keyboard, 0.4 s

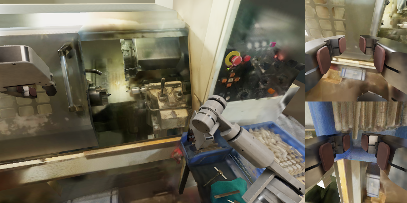R 241 743 553, 2 95 31, 11 30 -95, 36. L -407 300 449, -30 72 63, 93 8 35, 44. Base. Camera 806, 0 60 80, 100 0 0

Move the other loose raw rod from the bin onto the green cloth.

R> f3 w1 L> x1
